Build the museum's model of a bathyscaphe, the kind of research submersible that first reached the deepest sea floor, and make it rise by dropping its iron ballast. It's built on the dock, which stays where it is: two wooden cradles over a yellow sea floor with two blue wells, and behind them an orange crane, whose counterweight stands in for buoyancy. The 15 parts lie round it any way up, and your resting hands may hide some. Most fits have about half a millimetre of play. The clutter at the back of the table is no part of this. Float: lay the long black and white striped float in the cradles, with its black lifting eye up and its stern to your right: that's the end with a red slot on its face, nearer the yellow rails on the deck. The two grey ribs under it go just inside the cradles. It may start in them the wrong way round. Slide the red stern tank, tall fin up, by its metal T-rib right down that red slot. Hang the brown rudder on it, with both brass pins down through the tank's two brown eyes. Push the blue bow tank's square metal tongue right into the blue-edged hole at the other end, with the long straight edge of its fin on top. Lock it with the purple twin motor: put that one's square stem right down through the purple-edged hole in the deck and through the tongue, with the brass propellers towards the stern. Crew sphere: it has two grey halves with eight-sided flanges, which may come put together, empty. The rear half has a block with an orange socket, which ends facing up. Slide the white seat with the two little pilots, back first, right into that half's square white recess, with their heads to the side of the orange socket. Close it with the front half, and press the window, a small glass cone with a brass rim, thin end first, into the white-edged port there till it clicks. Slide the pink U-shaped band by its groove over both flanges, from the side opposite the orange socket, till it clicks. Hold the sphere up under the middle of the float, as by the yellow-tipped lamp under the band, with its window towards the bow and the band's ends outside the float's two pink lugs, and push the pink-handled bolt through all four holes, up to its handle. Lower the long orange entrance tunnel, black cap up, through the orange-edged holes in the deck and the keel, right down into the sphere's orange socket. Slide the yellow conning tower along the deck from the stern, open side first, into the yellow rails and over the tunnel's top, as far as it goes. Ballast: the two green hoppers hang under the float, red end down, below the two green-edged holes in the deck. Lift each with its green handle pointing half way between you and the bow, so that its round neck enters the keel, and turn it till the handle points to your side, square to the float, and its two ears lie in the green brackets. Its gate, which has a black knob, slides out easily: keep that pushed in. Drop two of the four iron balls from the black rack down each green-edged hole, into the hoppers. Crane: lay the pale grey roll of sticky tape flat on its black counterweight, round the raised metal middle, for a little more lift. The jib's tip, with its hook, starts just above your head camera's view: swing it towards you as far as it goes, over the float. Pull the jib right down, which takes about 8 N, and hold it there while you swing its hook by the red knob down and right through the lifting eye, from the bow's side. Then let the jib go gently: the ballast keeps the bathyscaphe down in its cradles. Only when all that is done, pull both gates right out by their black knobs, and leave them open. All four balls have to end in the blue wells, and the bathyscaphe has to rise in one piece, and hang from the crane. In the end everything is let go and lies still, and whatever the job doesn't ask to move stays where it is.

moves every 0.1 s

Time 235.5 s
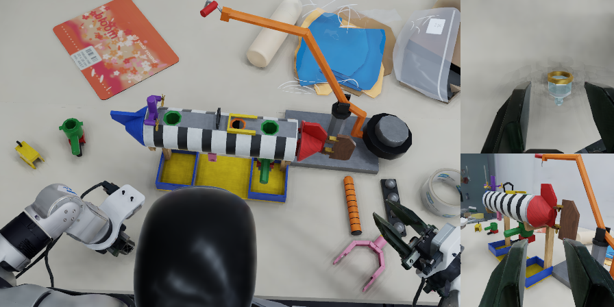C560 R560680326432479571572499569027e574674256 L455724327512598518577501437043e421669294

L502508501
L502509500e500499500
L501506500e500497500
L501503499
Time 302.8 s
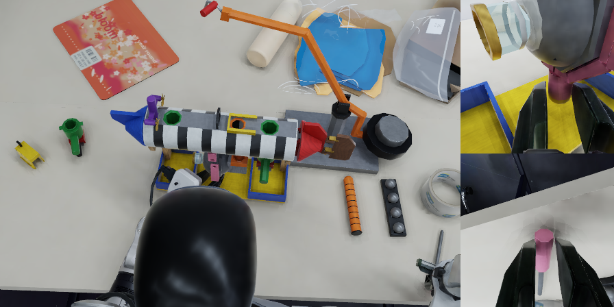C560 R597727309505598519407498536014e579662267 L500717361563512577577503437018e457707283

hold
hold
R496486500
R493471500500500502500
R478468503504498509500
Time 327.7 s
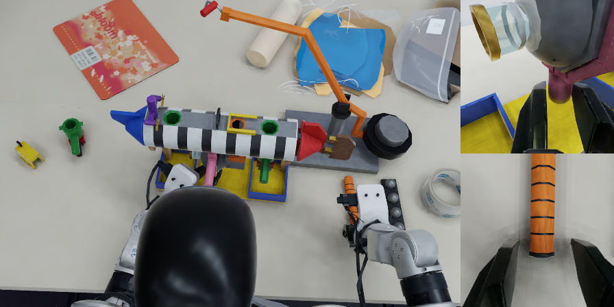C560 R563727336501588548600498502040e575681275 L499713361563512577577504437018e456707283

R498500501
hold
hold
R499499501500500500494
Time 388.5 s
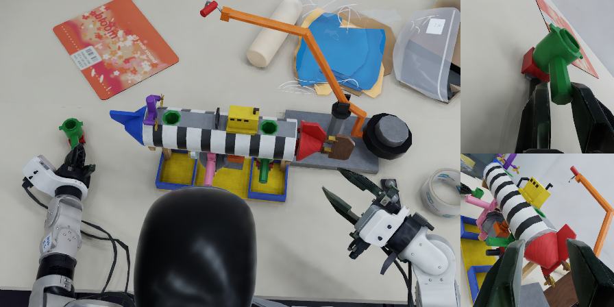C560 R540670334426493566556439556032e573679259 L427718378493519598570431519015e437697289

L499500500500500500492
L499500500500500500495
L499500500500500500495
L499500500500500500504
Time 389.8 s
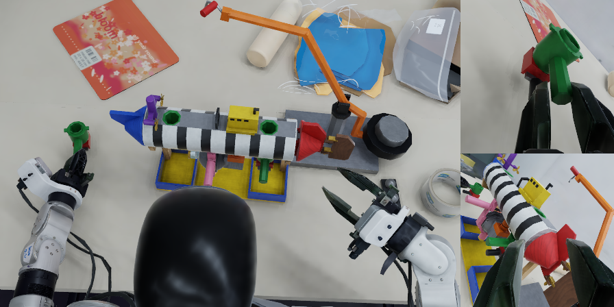C560 R540670334426493566556439556032e573679259 L433710370508521598572431509015e430694279

L526487478502518499500
L519491482501514499500
L522489484502515498500
L525489482502518499500
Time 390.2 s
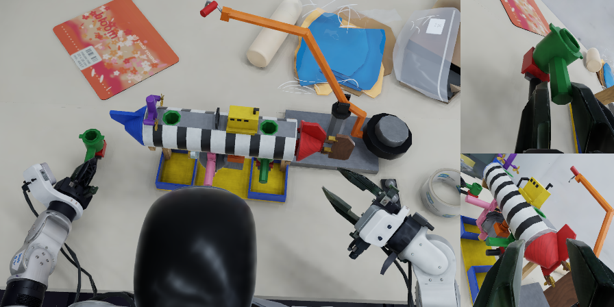C560 R540670334426493566556439556032e573679259 L440708363527520594572431494015e427690275

L530489479501522499500
L532488481501522499500
L531488485501522499500
L531489487500522499500
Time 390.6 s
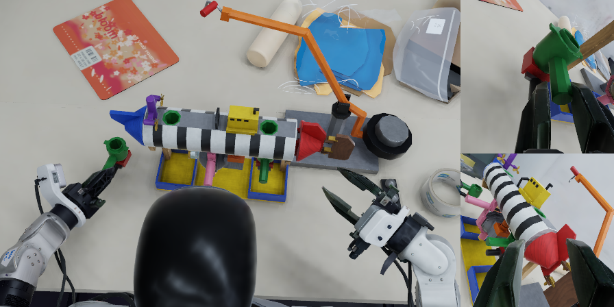C560 R540670334426493566556439556032e573679259 L451704356552519583568432474015e424686275

L531491491500522498500e498497513
L531492493499522498500e500499517
L529494497499522499500
L527496499498521500500
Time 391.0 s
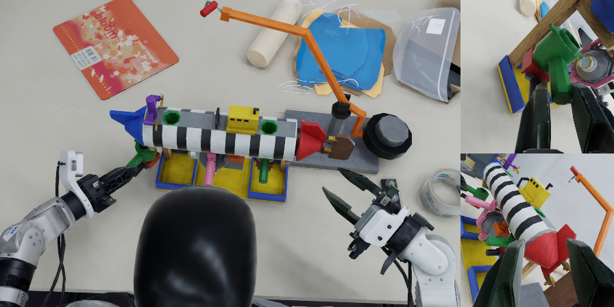C560 R540670334426493566556439556032e573679259 L463699355574517565557431454015e424684281

L517500499498514500500
L513501499498510500500
L513498501499509500500
L513494503500509500500
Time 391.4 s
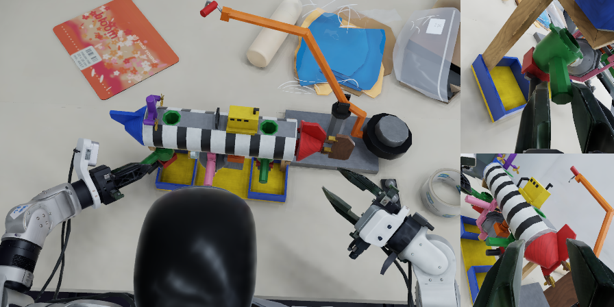C560 R540670334426493566556439556032e573679259 L468698355582518555550431447015e424683287

L511497502499508500500
L506500501498504499500
L507495500
L511489499
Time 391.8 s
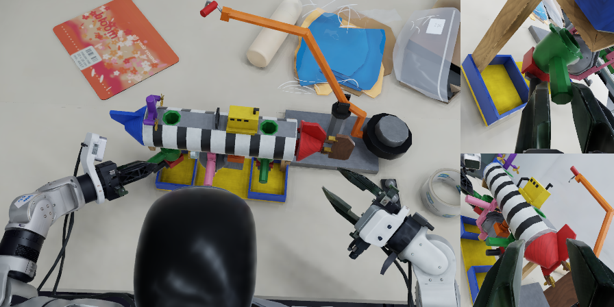C560 R540670334426493566556439556032e573679259 L472698355585521549548431446015e425683291

L511487499
L506490500
L502494501
L501495501
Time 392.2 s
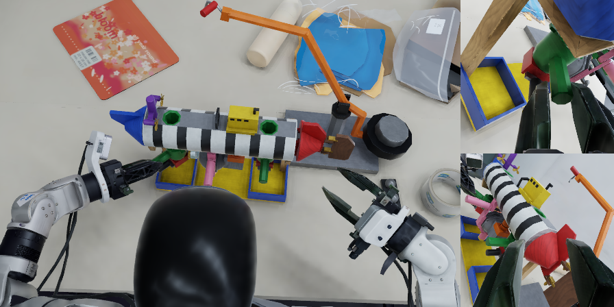C560 R540670334426493566556439556032e573679259 L474696355585521548548431446015e425683291

L500495501
L500495501
L500497501
hold
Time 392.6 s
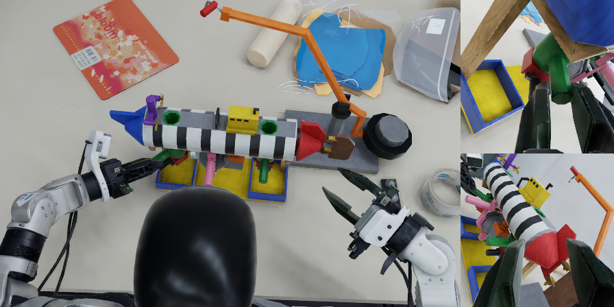C560 R540670334426493566556439556032e573679259 L474695355585519549547431445015e425683291

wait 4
L500499500
L500498500
L501497500
L501496499
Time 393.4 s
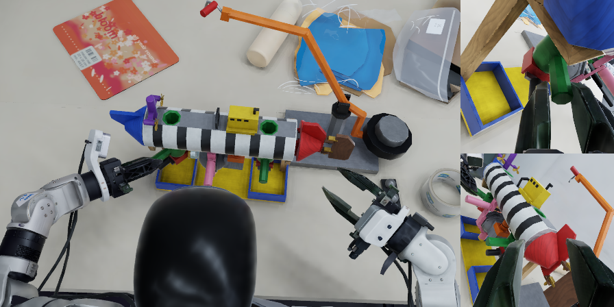C560 R540670334426493566556439556032e573679259 L474694355585518549546430446015e425683291

L501496499
L501496499
L500497499
L500497499
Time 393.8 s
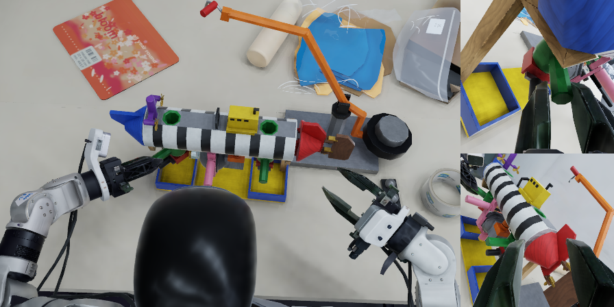C560 R540670334426493566556439556032e573679259 L474693355585518549546430446015e425683291

L500497500
L500497500
L500497500
L500495500
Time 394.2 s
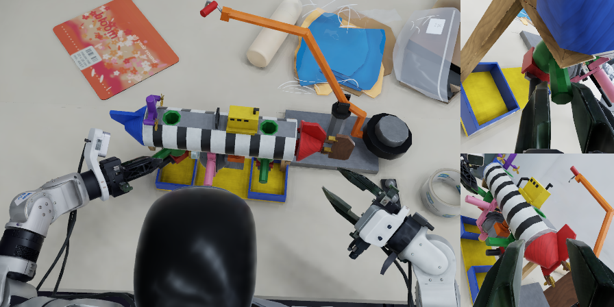C560 R540670334426493566556439556032e573679259 L474693355585518549546429446015e425682291

L500496500
L500496500
L500497500
L500498500
L500498501
L500498501
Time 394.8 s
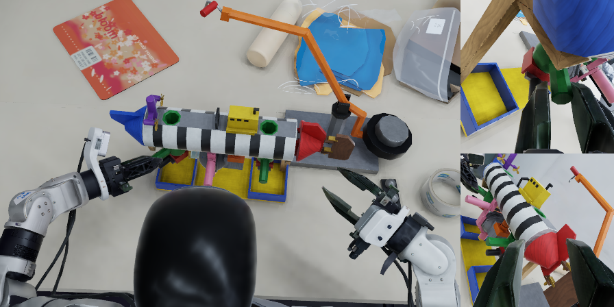C560 R540670334426493566556439556032e573679259 L474692355585518549546430446015e425682291

hold
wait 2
L500499500
L500499500501498501500
L501499499501495501500
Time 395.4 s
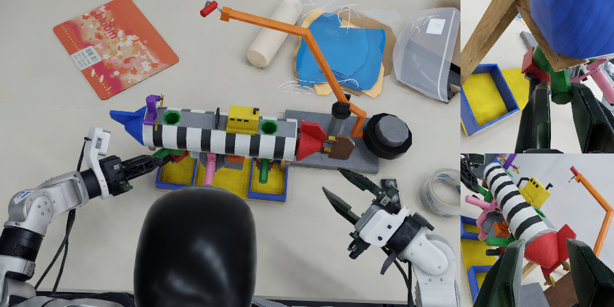C560 R540670334426493566556439556032e573679259 L474692355585519550548431446015e424682290

L502499499500493500500
L502499499500492499500
L502499499500492499500
L502499499500491499500e506516489
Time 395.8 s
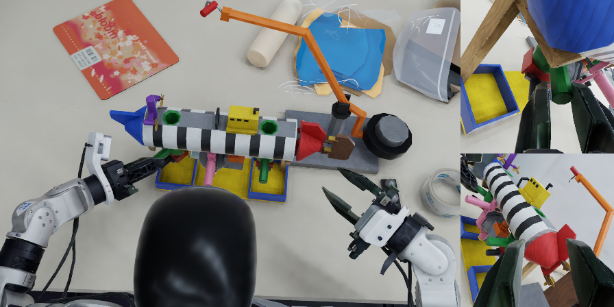C560 R540670334426493566556439556032e573679259 L475692354580519557553431450015e425684287

L502499499500491499500e508517489
L502499499500491499500
L502499499501491501500
L502499499501491500500
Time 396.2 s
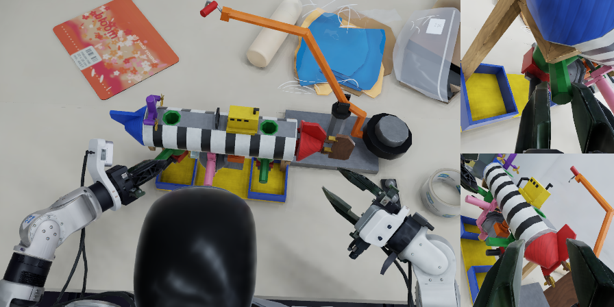C560 R540670334426493566556439556032e573679259 L476692354574519564557431455015e426688284

L502499499500491499500
L503500499500491499500
L503500499500491499500e512515491
L503500499500491499500e513516492
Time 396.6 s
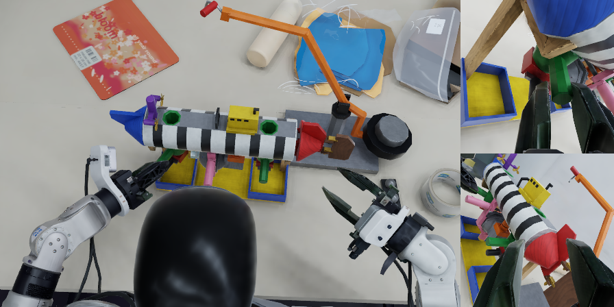C560 R540670334426493566556439556032e573679259 L477692354567519572561430462015e429692281

L502500499501491500500
L500500500500500500500
L500500500500500500500
hold
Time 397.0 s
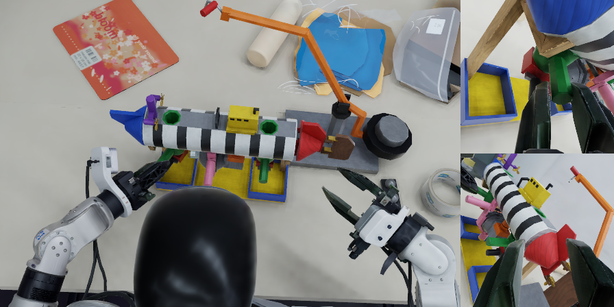C560 R540670334426493566556439556032e573679259 L477692354564519574563431464015e430694280

hold
hold
hold
hold
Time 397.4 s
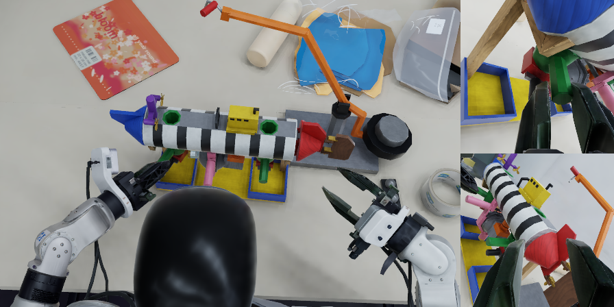C560 R540670334426493566556439556032e573679259 L477692354564519575563430465015e431694280

hold
hold
L500500500500502500500
L499500501500504500500
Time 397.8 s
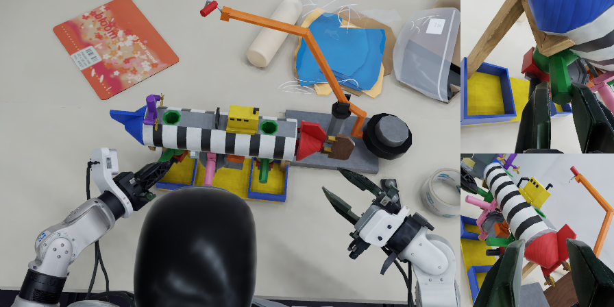C560 R540670334426493566556439556032e573679259 L477692354564519574562430464015e431694280

L499500501500506500500
L498500501500507500500
L499500501500507500500
L499500501500507500500
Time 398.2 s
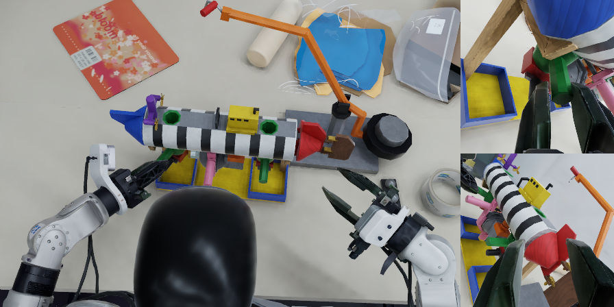C560 R540670334426493566556439556032e573679259 L476692354569519570559430460015e429692282

L499500501500507500500e501499509
L499500501500507500500e501499509
L500500500500500500500
L500500500500500500500
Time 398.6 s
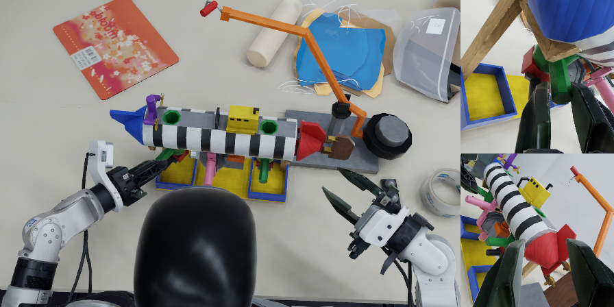C560 R540670334426493566556439556032e573679259 L476692354573518566557430457015e429692283

L499499499
L499500499
hold
hold
L498499501500507501500
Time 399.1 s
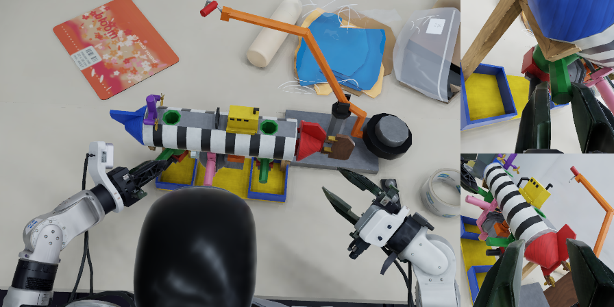C560 R540670334426493566556439556032e573679259 L476692354573518566557430456015e429692284

L496498502500513501500
L496498503499516501500
L496498503499516500500
L498498501500508500500
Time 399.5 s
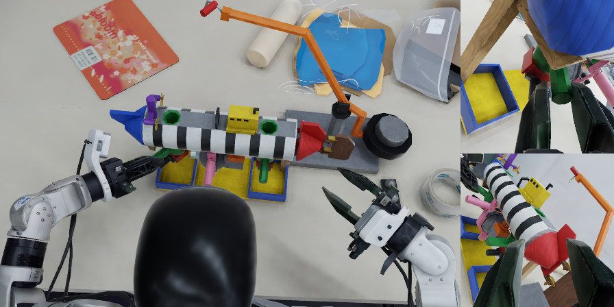C560 R540670334426493566556439556032e573679259 L475692355582520553551431448015e427687289

L500499499500500499500
L501498498500494499500
L502498498500492499500
L502498498500492500500
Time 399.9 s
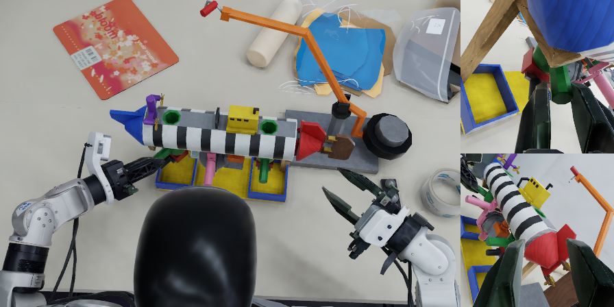C560 R540670334426493566556439556032e573679259 L475692355580519558552431450015e428689287

L502498498500492500500
L502498498500492500500
L502498498500492500500
L502498498500492500500e510513492
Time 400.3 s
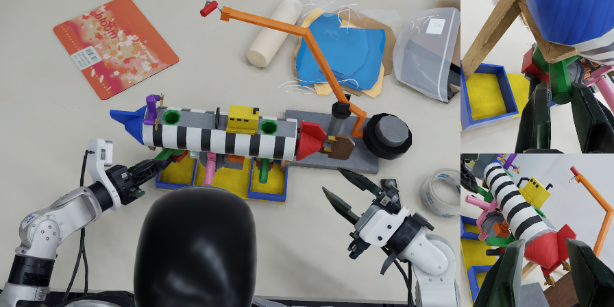C560 R540670334426493566556439556032e573679259 L476692354573519565557431456015e429692284

L502498498500492500500e512514493
L502498498501492500500
L502498499501492501500
L503498499501492500500
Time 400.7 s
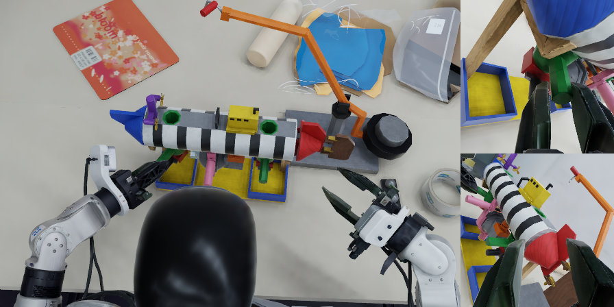C560 R540670334426493566556439556032e573679259 L477692354566519572561431462015e433696281

L503498499501492500500
L503500499501492500500
L503501499501492500500
L503501499500491500500
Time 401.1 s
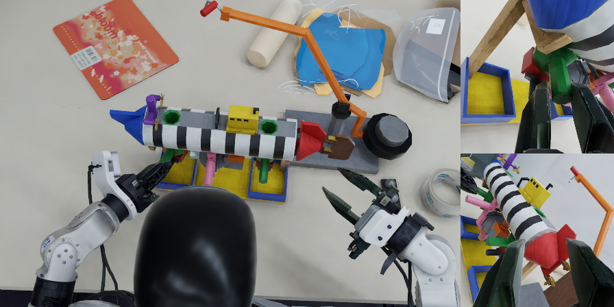C560 R540670334426493566556439556032e573679259 L478692353559519579564430468015e436699278

L503500499500491501500
L503500499500491501500
L503501499500492501500
L503501499500492501500
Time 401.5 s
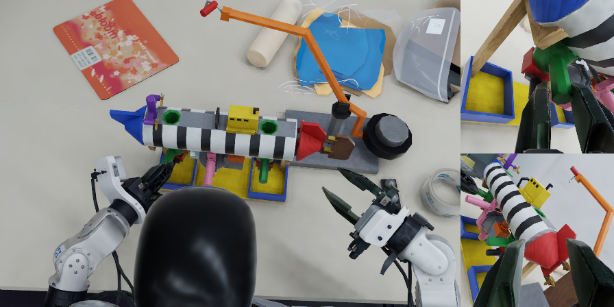C560 R540670334426493566556439556032e573679259 L479692353550519584567430475015e440702276

L504500499500491501500
L504500499500491500500
L504501499501491500500
L504500499501492501500
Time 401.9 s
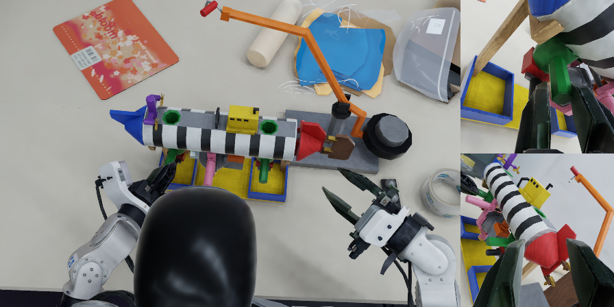C560 R540670334426493566556439556032e573679259 L480692353541518589569430482015e445704275

L504500499500491501500
L504500499500491501500
L504500499500491501500
L503500499500494501500
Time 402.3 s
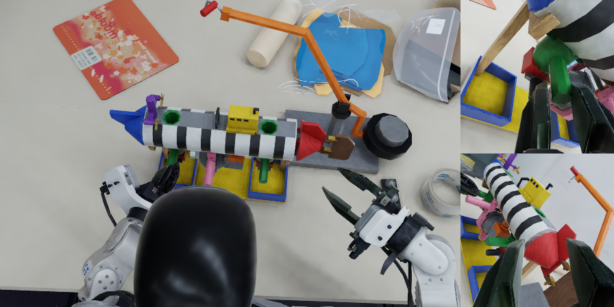C560 R540670334426493566556439556032e573679259 L481692353532519593571430489015e450706273

L502500499
hold
hold
hold
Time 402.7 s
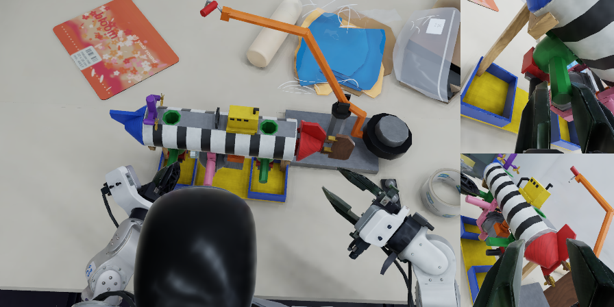C560 R540670334426493566556439556032e573679259 L481692353530519593571431491015e451706273

hold
hold
hold
hold
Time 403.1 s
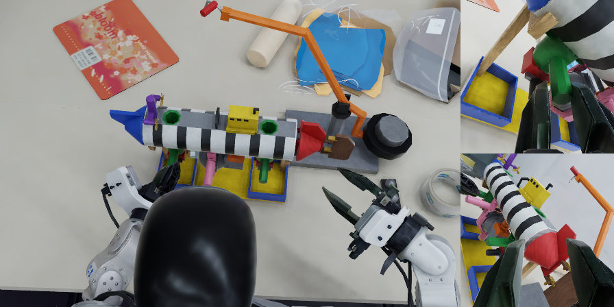C560 R540670334426493566556439556032e573679259 L481692353530519594571431491015e451706273

L501500499500501500514
L501500499500501500514
L503503499499502501508
L503504499
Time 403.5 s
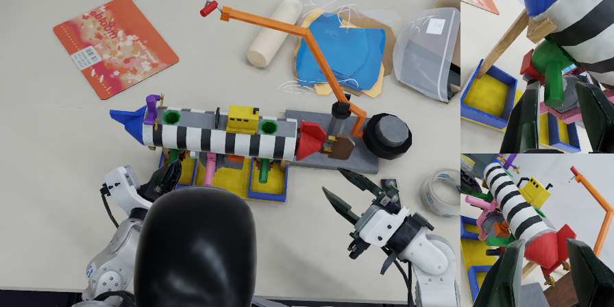C560 R540670334426493566556439556032e573679259 L481691353529518594571430491028e451706273

L502503499
L501503500
L501502500
hold
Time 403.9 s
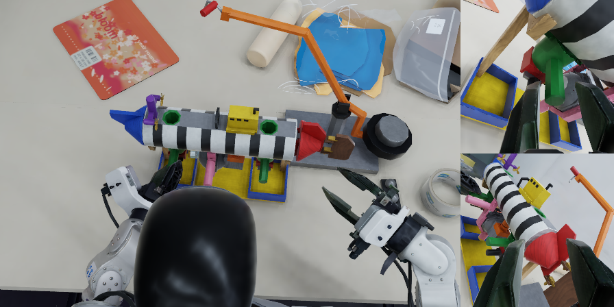C560 R540670334426493566556439556032e573679259 L481692353530518594572431491028e451706273

hold
hold
R511511499494503502500 L498500494
R521522498489507503500 L497498488
R521520499490507503500 L497496489
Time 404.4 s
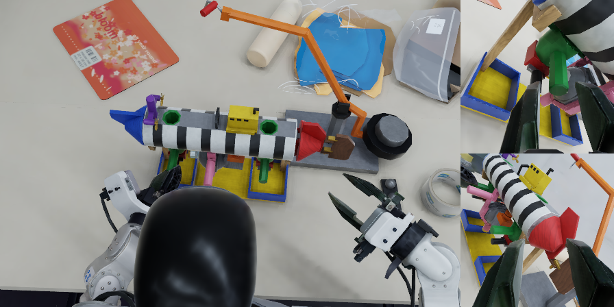C560 R544675333429497570559444558032e572678257 L480692351530520593572431491028e450706270

R522520499490508503500 L494493486
R525524498488509503500 L489493482502500500500
R521520498489507503500 L491492485
R522521498489507503500 L485489489508504503500
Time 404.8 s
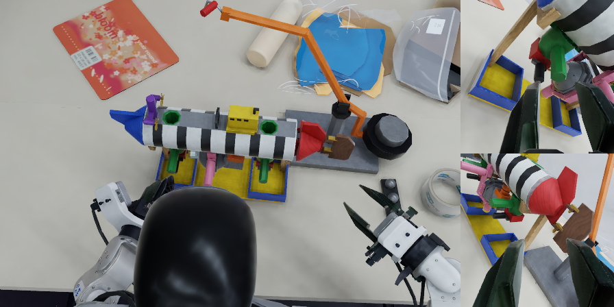C560 R550682332435503576566453559032e571678254 L478692346530520593572431491028e448704265

R526525498487509503500 L478488490513507507500
R522521498489508503500 L479490492511506507500
R522522498488508503510 L476489495512505507500e480482484
R525526497487509503510 L471489494514506508500
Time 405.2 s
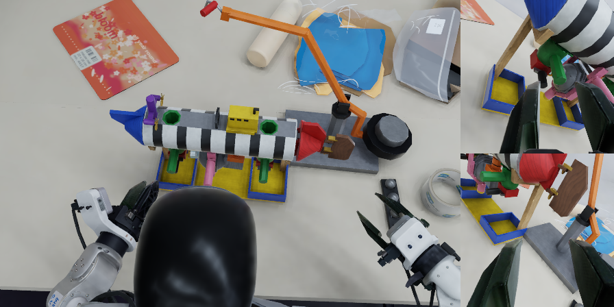C560 R558689332442512580572462558036e571677253 L472689342538511592575439476028e441699259

R521522497489507503506 L474491496512504507500
R522524497488507503500 L472489496513504507500
R525527496486509504500 L469489495514506509500
R521523497489508503500 L472493495511504509500
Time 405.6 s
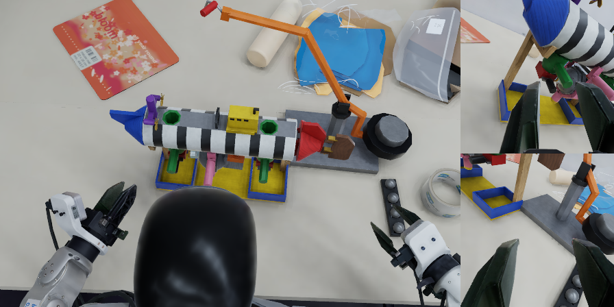C560 R567698330450523584580475555042e571677253 L462687340547500588577451459028e436693255

R522523497488508503500 L471492495513504509500
R525527496486508503500 L469491494514506510500
R522523496488507502500 L471493495511504509500
R523523496488508503500 L470492494512504509500
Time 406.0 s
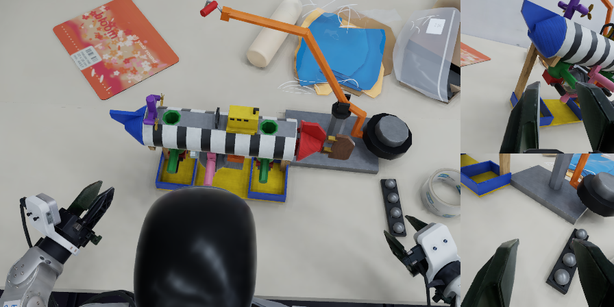C560 R574706329457533584586485550042e572677254 L454684338554491584577465447028e433691255

R525526496487509503500 L468491493514506510500
R521522497489507503500 L472493495511504509500
R520522496489507502500 L473493495511503509500
R520522495489507502500 L474492494511503508500
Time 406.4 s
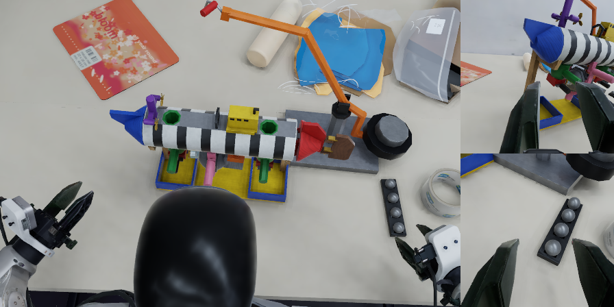C560 R581714329463542583590494543042e573678257 L446683336562485577575479437028e431690257

R520521495489506502500 L473492494511503508500
R515517495491505501500 L479493495508502507500
R509511496494503500500 L481494496507502506500
R504505497497501500500 L483494496507502506500
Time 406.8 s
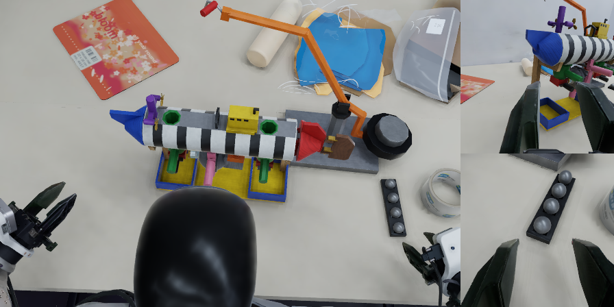C560 R585718328467548581592499538042e574678259 L441682334566482573572489432028e430690260

R502502499 L483494497506501505500
R502501499 L485494497506500505500
L486494497505500504500
L486494497505500504500
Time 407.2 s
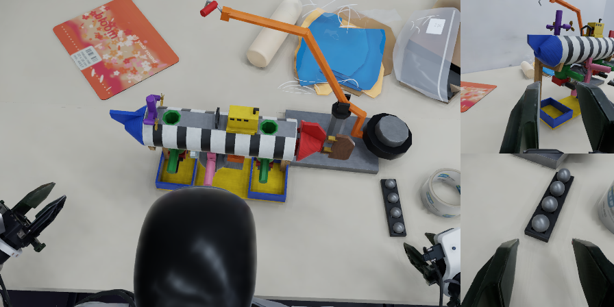C560 R586719328467548581593500538042e574678260 L437681334569481570570496429028e429690263

L486494498505500504500
L487494498505500504500
L491495498504499503500
L493496499502499503500
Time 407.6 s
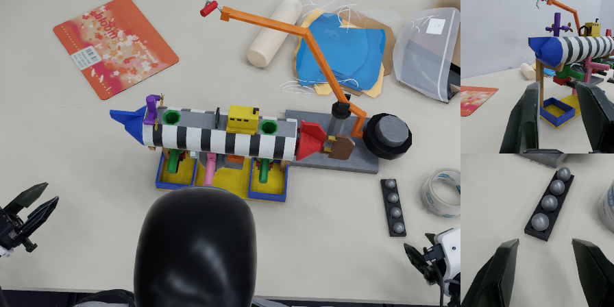C560 R586719328467549581592500538042e574678260 L435681333571480567569500427028e428690265

L495496499502498502500
L495496500
L496496500
L496496499
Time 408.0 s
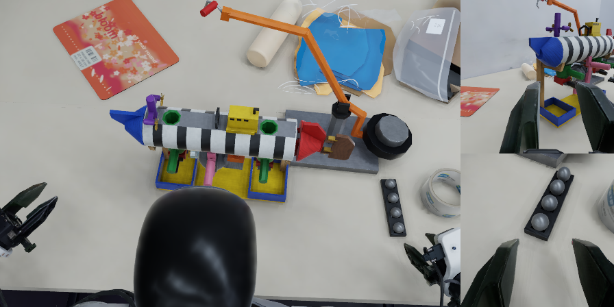C560 R586719328467549581592500538042e574678260 L434680333571480567569501428028e428690265

L497497499
L498498500
hold
hold
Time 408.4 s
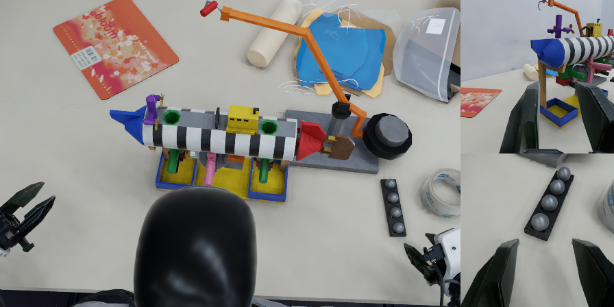C560 R586719328467549581592500538042e574678260 L434680333570480568570502428028e428689265

hold
R497503506
R494507512
R493510515499500500500
R494512512
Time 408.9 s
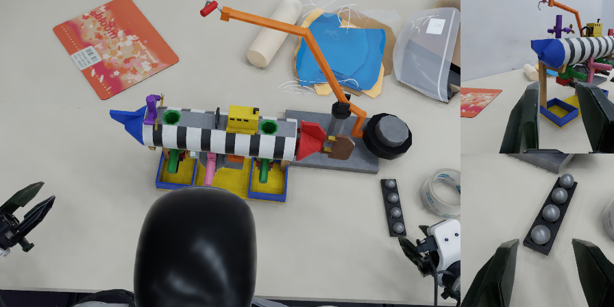C560 R584720332466549581592499540042e574680263 L434680333570480568570502428028e427689265

R496510507
R496509506
R496508506
R496508506
